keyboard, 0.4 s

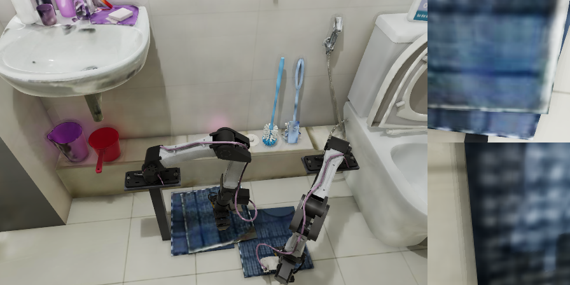R 296 1385 514, -6 99 16, -13 -17 98, 94. L 19 1251 689, -14 99 1, 23 4 -97, 94. Camera 1212, 0 74 67, 100 0 0

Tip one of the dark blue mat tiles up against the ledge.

R> a1 f18 w1 L> d9 f85 s13 i1 e2 l2
